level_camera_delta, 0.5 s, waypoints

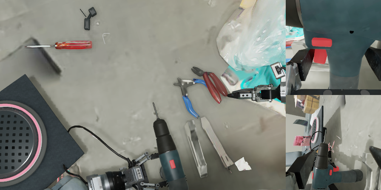R 246 1083 262, -93 36 5, 36 88 31, 83. L 83 1182 69, 95 15 27, 28 -6 -96, 70. Camera 1336, 0 97 23, 100 0 0

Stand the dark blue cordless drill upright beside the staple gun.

R500500500500500500501 L499502500500500500459
